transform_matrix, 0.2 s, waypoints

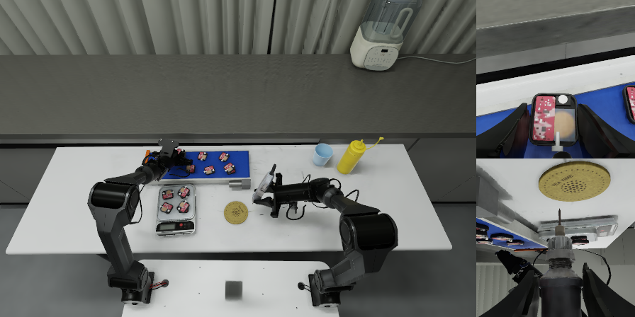R 265 -87 127, 15 84 -52, -98 18 0, 33. L 483 230 77, 77 -15 -63, -22 -97 -5, 36. Camera -133 -25 933, 57 1 -82, 1 -100 0
right matrix: -0.093 -0.984 0.151 0.265 -0.509 0.178 0.842 -0.087 -0.856 0.001 -0.517 0.127; gripper: 0.033
left matrix: 0.602 -0.222 0.767 0.483 -0.174 -0.974 -0.145 0.230 0.779 -0.046 -0.625 0.077; gripper: 0.036

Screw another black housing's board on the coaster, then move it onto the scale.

right matrix: -0.092 -0.984 0.152 0.266 -0.508 0.178 0.843 -0.087 -0.857 0.001 -0.516 0.128; gripper: 0.008
left matrix: 0.598 -0.216 0.772 0.480 -0.173 -0.975 -0.139 0.232 0.783 -0.050 -0.621 0.083; gripper: 0.025
